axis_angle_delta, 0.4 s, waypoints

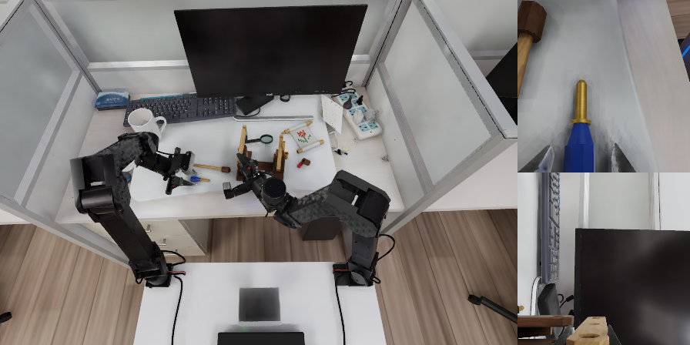R 316 55 128, 83 56 4, -5 0 100, 22. L 305 226 17, -1 -68 -73, -100 4 -3, 40. Camera -140 -10 833, 50 1 -87, 0 -100 -1

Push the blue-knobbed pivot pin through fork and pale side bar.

right position: 0.0 0.0 0.0; rotation: -0.69 0.72 -0.07 0.1; gripper: 0.9
left position: 0.0 0.0 -0.2; rotation: -0.65 0.76 0.04 0.6; gripper: 0.6
